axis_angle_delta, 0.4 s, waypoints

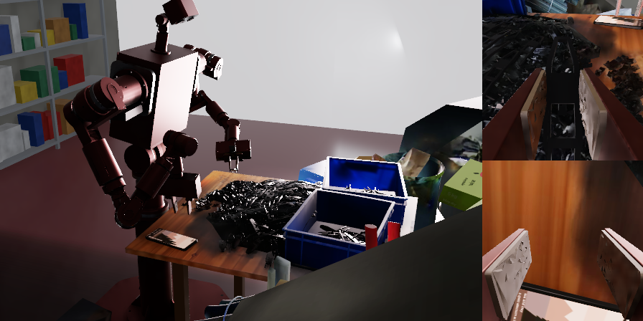R 147 -135 67, -1 23 -97, 100 9 1, 42. L 206 208 109, 33 -87 -35, -94 -33 -7, 19. Camera 923 -1679 872, -32 88 -34, 94 34 0

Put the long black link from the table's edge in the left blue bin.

right position: -3.2 7.7 1.0; rotation: -0.02 0.00 1.00 33.8
left position: 11.7 1.7 3.6; rotation: -0.35 0.17 0.92 27.3; gripper: 0.0
